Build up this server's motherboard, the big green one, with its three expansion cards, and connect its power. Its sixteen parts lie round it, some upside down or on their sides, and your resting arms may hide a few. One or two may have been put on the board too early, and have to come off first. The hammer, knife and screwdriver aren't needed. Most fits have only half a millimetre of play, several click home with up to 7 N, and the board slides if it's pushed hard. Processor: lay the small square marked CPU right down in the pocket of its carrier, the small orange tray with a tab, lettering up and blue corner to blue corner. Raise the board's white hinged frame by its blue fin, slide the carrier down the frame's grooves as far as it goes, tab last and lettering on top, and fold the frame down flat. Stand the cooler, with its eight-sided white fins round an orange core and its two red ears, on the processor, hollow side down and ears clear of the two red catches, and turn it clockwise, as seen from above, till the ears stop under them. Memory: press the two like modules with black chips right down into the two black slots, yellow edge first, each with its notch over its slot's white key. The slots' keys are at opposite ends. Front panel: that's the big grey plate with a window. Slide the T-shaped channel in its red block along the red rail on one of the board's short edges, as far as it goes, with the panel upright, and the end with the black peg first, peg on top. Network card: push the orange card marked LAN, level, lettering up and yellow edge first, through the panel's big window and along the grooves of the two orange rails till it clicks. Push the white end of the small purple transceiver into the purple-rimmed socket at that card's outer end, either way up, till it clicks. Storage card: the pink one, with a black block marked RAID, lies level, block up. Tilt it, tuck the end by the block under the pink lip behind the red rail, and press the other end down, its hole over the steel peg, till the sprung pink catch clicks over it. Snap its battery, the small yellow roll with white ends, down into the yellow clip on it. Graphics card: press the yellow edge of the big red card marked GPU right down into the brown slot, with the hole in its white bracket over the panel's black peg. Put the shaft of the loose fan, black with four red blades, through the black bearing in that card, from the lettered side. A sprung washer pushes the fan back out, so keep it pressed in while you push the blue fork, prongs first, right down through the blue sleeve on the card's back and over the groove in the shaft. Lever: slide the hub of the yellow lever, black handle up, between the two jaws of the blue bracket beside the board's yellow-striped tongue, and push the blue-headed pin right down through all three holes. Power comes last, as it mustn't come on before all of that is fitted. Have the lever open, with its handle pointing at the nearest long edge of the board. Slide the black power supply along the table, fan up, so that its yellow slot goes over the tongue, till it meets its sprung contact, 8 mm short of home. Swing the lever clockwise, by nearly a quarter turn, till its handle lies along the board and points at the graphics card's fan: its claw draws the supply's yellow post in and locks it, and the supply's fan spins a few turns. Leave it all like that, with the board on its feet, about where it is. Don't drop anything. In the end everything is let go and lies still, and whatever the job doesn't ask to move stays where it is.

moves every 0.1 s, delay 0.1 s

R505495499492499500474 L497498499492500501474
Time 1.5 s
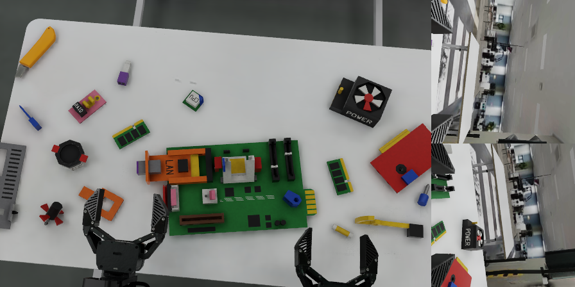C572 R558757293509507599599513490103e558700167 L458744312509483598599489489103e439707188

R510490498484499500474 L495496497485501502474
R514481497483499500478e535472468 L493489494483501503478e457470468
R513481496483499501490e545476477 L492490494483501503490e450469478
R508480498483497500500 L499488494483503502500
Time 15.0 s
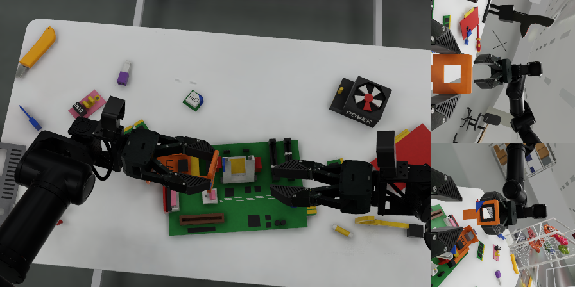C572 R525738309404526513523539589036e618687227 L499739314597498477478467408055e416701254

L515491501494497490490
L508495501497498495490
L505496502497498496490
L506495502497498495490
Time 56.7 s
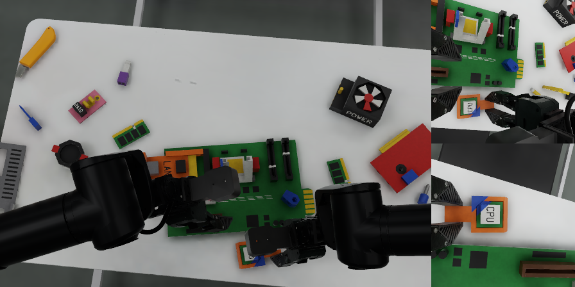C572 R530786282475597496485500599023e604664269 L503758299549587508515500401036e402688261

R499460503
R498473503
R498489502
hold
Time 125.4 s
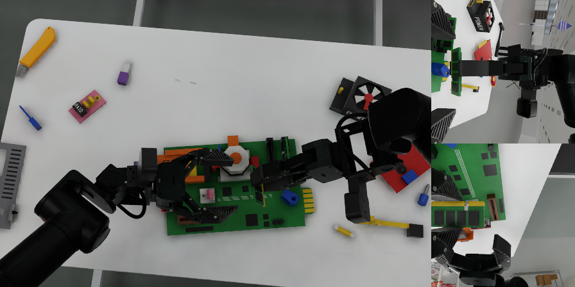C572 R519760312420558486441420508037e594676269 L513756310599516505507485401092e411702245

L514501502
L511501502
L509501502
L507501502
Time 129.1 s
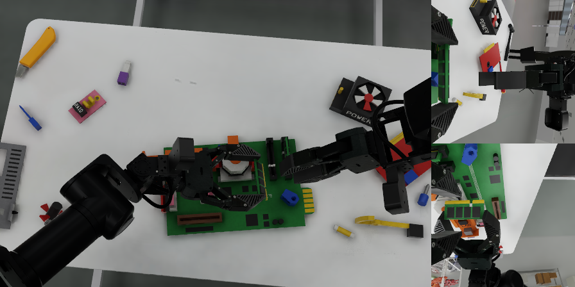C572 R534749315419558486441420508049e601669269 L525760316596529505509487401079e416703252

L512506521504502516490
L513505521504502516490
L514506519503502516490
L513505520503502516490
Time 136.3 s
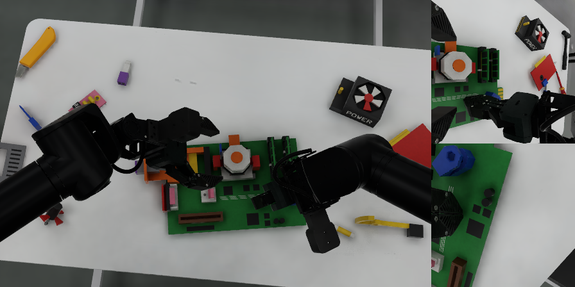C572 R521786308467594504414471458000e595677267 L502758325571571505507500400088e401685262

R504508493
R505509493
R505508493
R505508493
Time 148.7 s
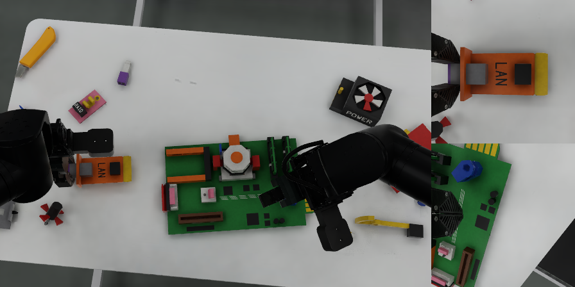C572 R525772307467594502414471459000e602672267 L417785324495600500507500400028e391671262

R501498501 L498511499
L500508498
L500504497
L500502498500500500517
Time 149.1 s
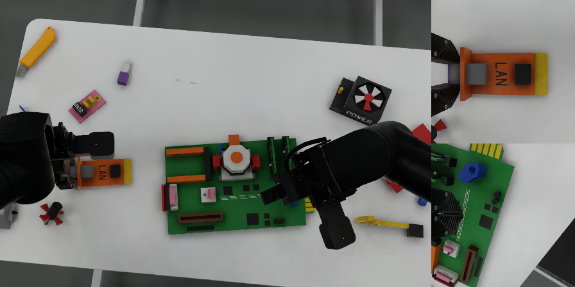C572 R525771307467594502414471459000e603671267 L416788324495600500507500400028e392673262

L501502499500500500517
L501502498500500500514
L500502498500500500506
L501501498
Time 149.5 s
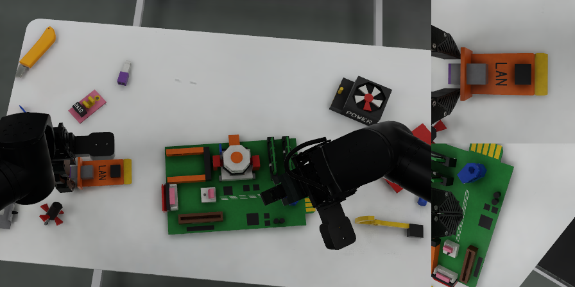C572 R525771307467594502414471459000e603671267 L416788324495600500508501400043e392673262

hold
hold
hold
L500485500
L501470500
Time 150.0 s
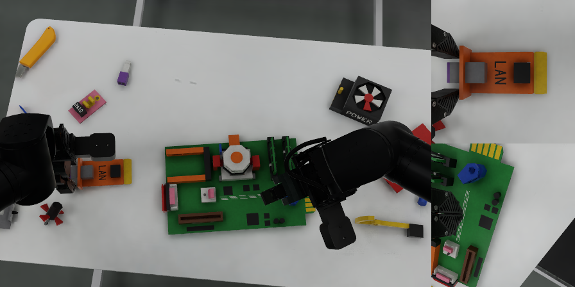C572 R525771307467594502414471459000e603671267 L417788323495600500507500400043e392673262

L501474504
L492478498501501501510
L482477488500503502510
L482481490501502503507
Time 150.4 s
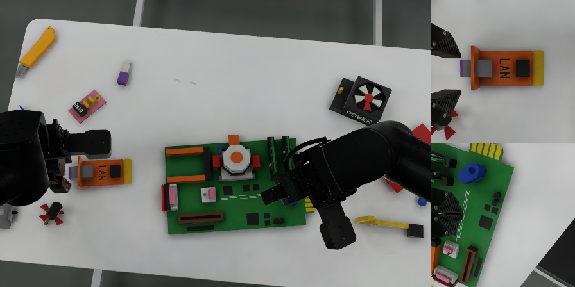C572 R525771307467594502414471459000e603671267 L415778321494600499506500400048e388668259

L482487487501503503500
L478489482500504503500
L472490481500503504500
L474492480500503504500
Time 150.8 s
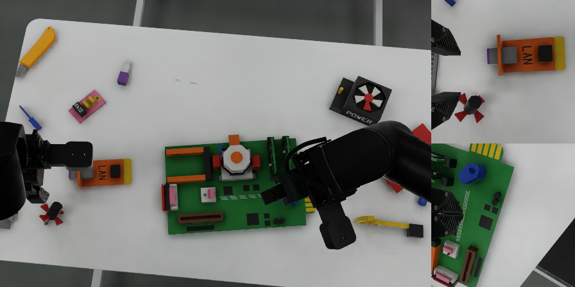C572 R525771307467594502414471459000e603671267 L406773315490599501502501400053e382661253

L474492478500504504500
L473492479500503504500
L476503481499504504500
L479512484499505505500
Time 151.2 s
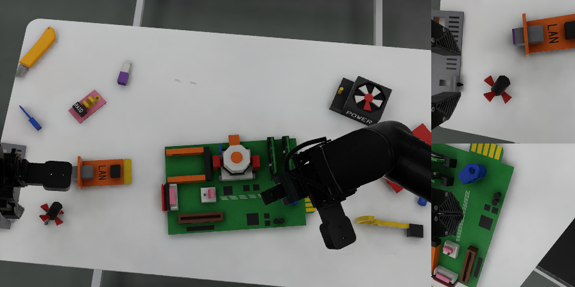C572 R525771307467594502414471459000e603671267 L396770307484599501497501400053e377656246

L481514484499504505500
L485510489500502503500
L491510495
L494512499
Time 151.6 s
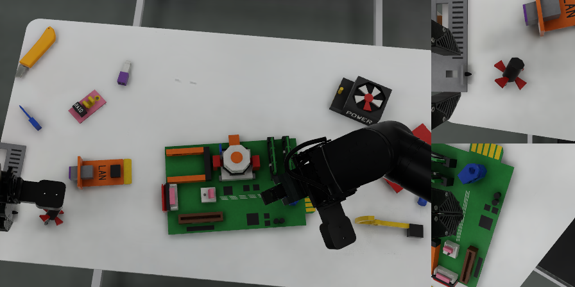C572 R525771307467594502414471459000e603671267 L390775302480598502493500400053e377656244

L496512500
L497510499
L497508500
L498508500
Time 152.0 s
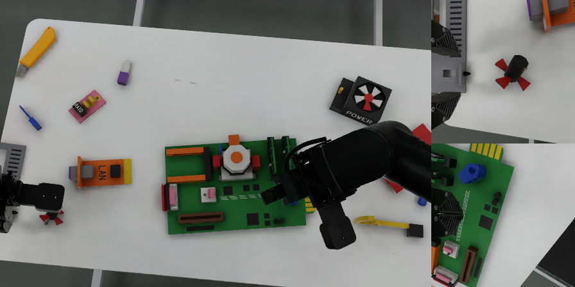C572 R525771307467594502414471459000e603671267 L388779302479598502493500400053e377657245

L498508500
L498508499
L498505500
L499502500
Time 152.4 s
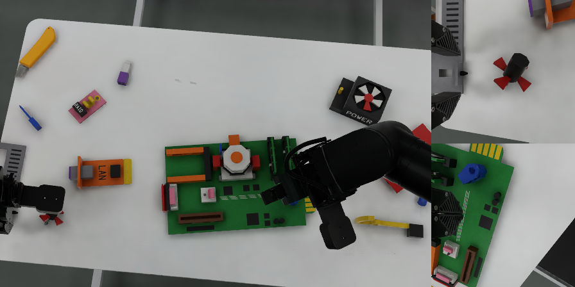C572 R525771307467594502414471459000e603671267 L388782302479598502493500400053e378659245

hold
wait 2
L497511500
L495521500
L495519498
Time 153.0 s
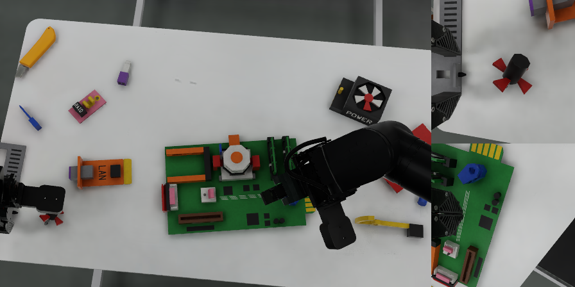C572 R525771307467594502414471459000e603671267 L387784302479598502492501400053e379660246

L496512499499500501500
L498505500
hold
L499500501500500500473
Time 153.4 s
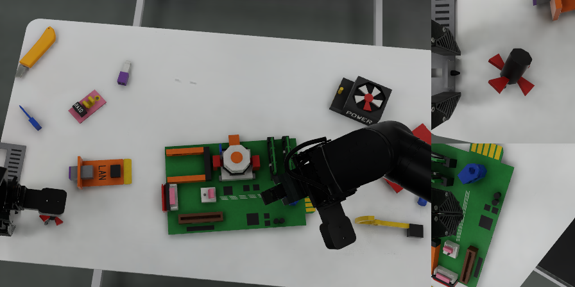C572 R525771307467594502414471459000e603671267 L386789302479598501493500400053e380663248

L499500501500500500473
L499499501500500501479
L500499500500500500489
L501500500500500500489
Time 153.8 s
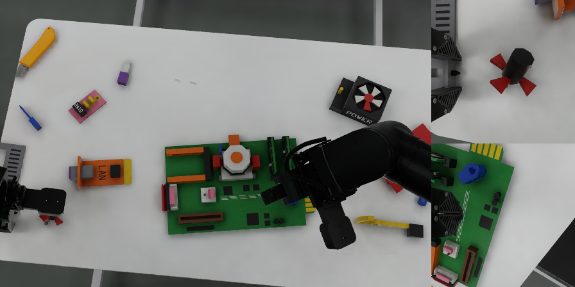C572 R525771307467594502414471459000e603671267 L386789302478598501493500400037e380663248

L500500500500500500489
L500488500
L500477500
L499466503
L500460505
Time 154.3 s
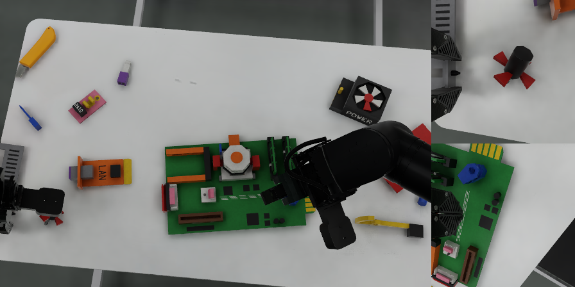C572 R525771307467594502414471459000e603671267 L386783301479598500493498400037e378660246

L500474505
L500490505
L500499502
hold
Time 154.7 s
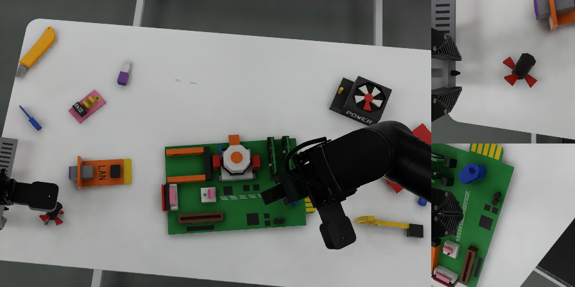C572 R525771307467594502414471459000e603670266 L386775302479598501493499400037e376655243

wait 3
R512491498 L504496502503507498490
R525483497 L508492502505513496490
R521486500 L505494497503509497490
R518485499 L507496496502509496490
R523481496 L512495499504514495490
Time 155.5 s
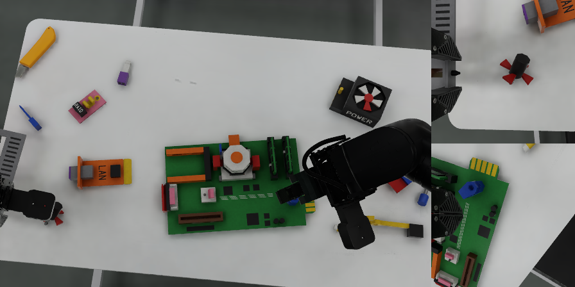C572 R533766306468595502413472459000e609667264 L389773303484598509479506402037e375651239

R519485500 L507495498503509497490
R518485500 L509496496502509497490
R523482496 L515495499504514495490
R520485499 L510497497503509497490
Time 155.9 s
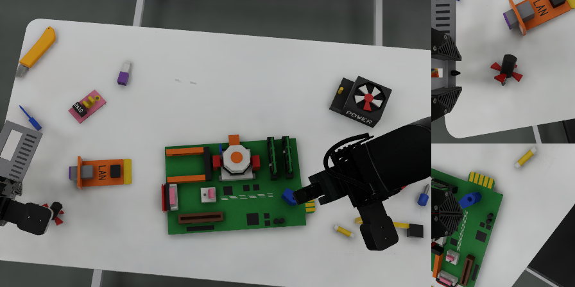C572 R542760305467595502414471459000e614663261 L393770304492598517464513408037e374648236

R498481504496504503526 L509498496502508497490
R483473507491507505526 L515497498503511496490
R486474513492507503522 L512497498503510497490
R487474513493507502509 L513498498503509497490
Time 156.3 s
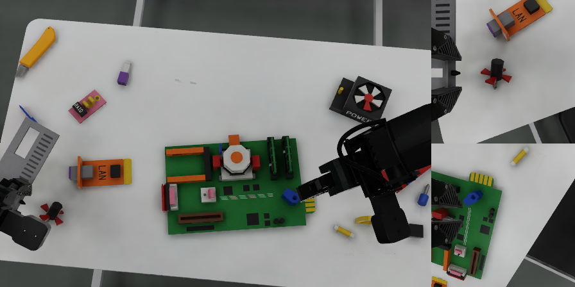C572 R541751306464593496412464467021e615659261 L398768305499597523451520415037e373645233

R486472511492507503500e488496513 L515498498503510496490
R485470512492507503500e487495513 L516498498503511496490
R490481510495505502500 L509499498501506498490
R490481509495505502500 L509499499502506498490
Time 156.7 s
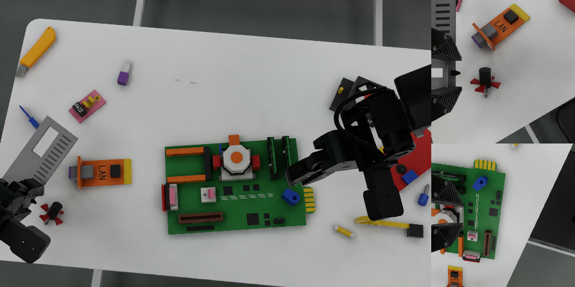C572 R535740310459591490411458480025e610657267 L405767305508596527441527424037e373644232

R487476507492507503500 L515498500503510497490
R485473511492507503500 L516498499503510496490
R485476512490508503500 L520497501504512496490
R483477512487510504500 L525497502505515495490
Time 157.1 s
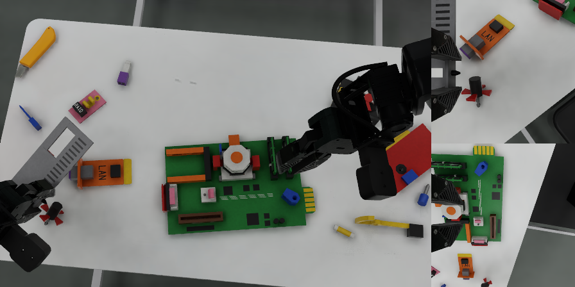C572 R529730313453587484412452494025e606654271 L411766305516594530433533434037e373644232

R487491510487511504500 L530497502505516494490
R491505508487511504500 L531497503506516495490
R497509503492507502500 L532497503506516495490
R500507500497502500500 L533497503505516494490
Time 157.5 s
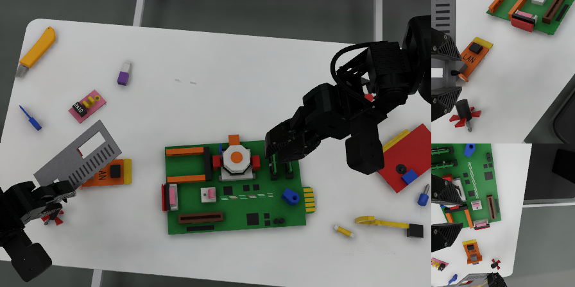C572 R524726317445580476417447515025e600654275 L423764306531589533422543454037e373646234

R500502499 L534497504505516494490
L534497505506516494490
R499502498 L535497505506516494490
R499502498 L535497505506515494490
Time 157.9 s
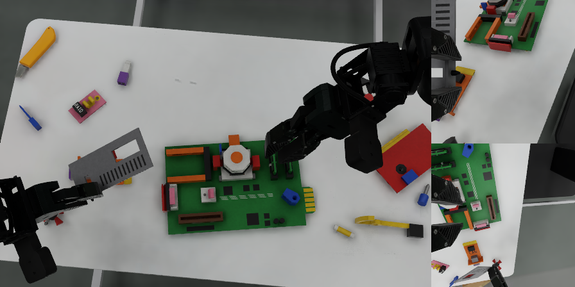C572 R524727318445580476417447517025e599655275 L438763307546584530418553478037e374650238

R500501499 L536497505506515494490
L537498504506516494490
L537497505506516495490
L537497505506516495490
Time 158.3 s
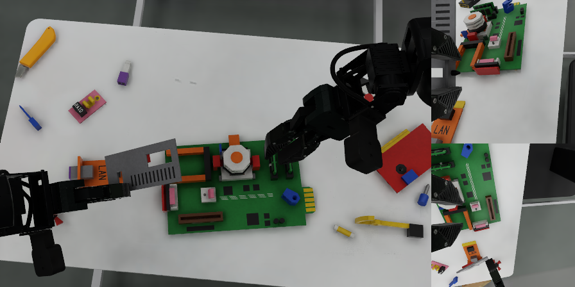C572 R524727317445580476417447517025e599655275 L452762308559577525420561502037e377655244

L537497505506516494490
L536497505505516494490e512522515
L536497505505516494490e514523515
L537497505506515494490
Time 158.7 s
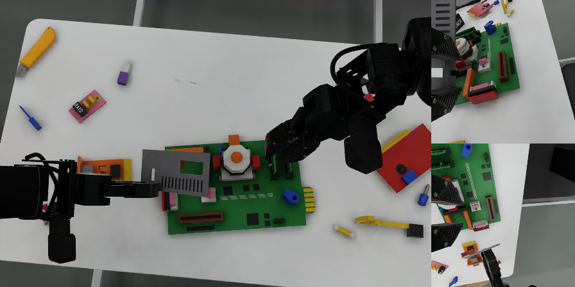C572 R524727317445580476417447517025e599655275 L467761310570570516429565526037e381662251

L536498503506516494490
L536497504506516494490
L534497505505515494490
L533497502505515494490
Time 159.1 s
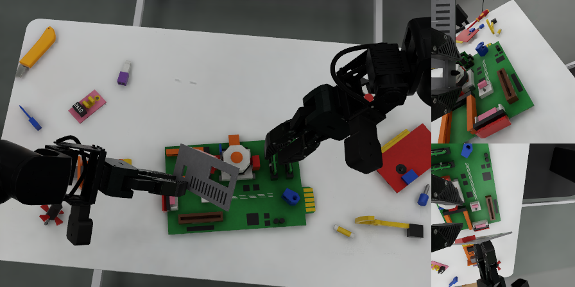C572 R524727317445580476417447517026e599655275 L482760311578562504443568547037e388669259

L519499502503509497490
L517499501502508498490
L518500501503510497490
L521498501503510496490
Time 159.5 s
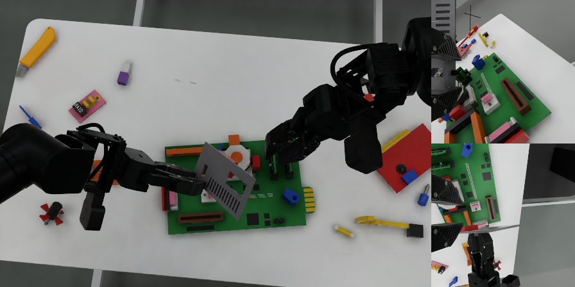C572 R524727317445580476417447517026e599655275 L491759312581558495455568559037e394673265

L511500501502505498490
L509500501502504499490
L509500500501505499490
L511499500501505498490
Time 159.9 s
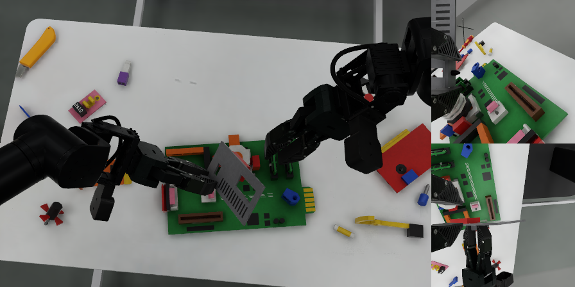C572 R524727317445580476417447517026e599655275 L496758312582556489463567565037e398675268

L508500501501504498490
L507500500501504499490
L507500500501504499490
L508499500501504498490
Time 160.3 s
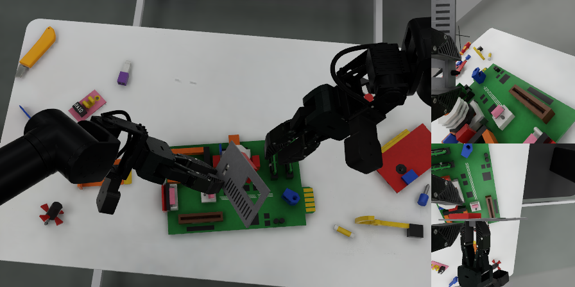C572 R524727317445580476417447517026e599655275 L500758313583554485469566568037e401676271

L505500500
L502501500
hold
hold
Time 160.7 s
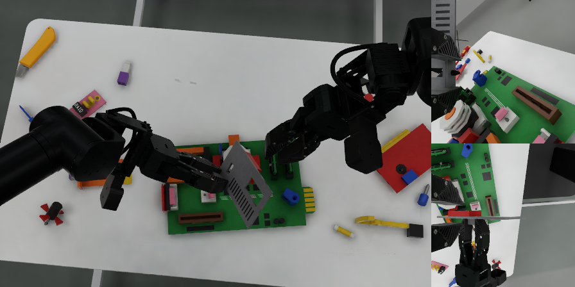C572 R524727317445580476417447517026e599655275 L501758313583553483472566570037e403676272

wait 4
R492511497
R485520494
R484520493
R487515495
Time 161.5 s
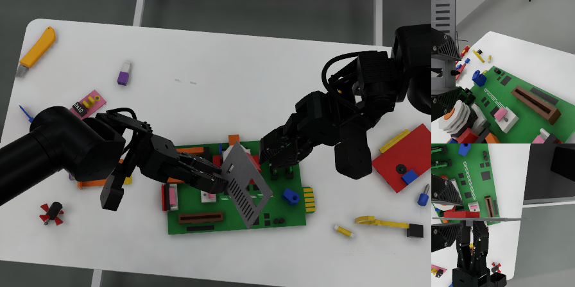C572 R521733316445580475416448517026e598657275 L501758313583553483472566570037e403676272

R489512497
R491510497
R492508497
R493507498
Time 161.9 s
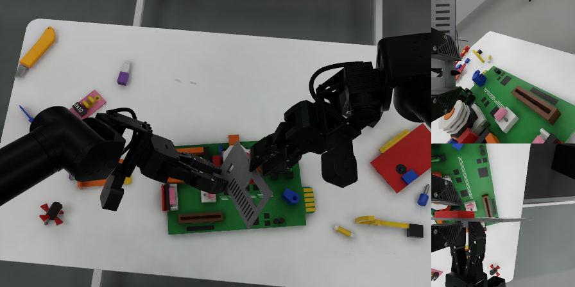C572 R518738314445580475416448517026e596660275 L501758313583553483472566570037e403676272

R493505499
R496502500
R496503500
R496504500
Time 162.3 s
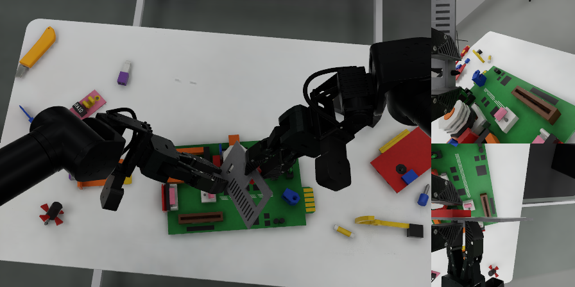C572 R516740313445580475416448517026e595661276 L501758313583553483472566570037e403676272

R495505499
R496503500
R497501501
R499499502
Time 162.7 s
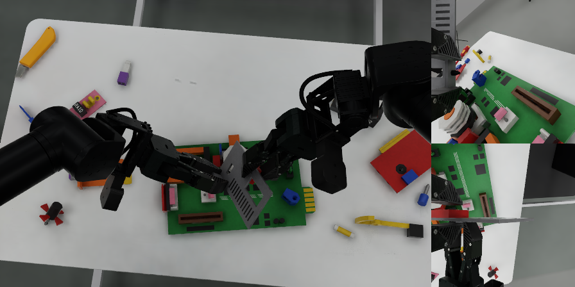C572 R515742313445580475416448517026e594662276 L501758313583553483472566570037e403676272

R499499502500500501480
R499499501500500501480
R499499501500501500486
R500499501500500500492
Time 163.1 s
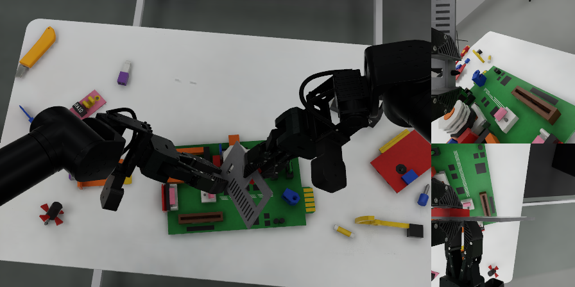C572 R514742313445579475417447517015e594662276 L501758313583553483472566570037e403676272

R500499501500500500492
R500499501500500500492
hold
hold
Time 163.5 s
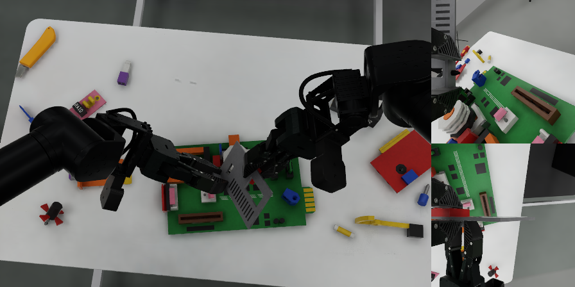C572 R514742313445579475417447517015e594662276 L501758313583553483472566569037e403676272

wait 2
L500500500501501500514
L500500500501501500513
L501500499500500500510
L501499499
